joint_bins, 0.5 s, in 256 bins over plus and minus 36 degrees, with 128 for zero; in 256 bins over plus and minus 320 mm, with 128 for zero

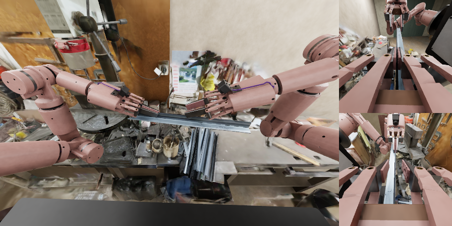R joints -32 81 104 -125 86 117 4, 332 -61 535, 11 87 -48, 99 -13 0, 29. L joints -135 -104 89 -129 -72 109 9, 346 55 507, -13 -94 -32, -99 14 1, 3. Torso joints 270. Base. Head 0 41. Camera 60 -2 758, 75 1 -66, 3 -100 1

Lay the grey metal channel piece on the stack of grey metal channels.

120 129 127 124 126 125 124 86 128 128 128 128 128 128 128 0 128 128 128 128 128 128
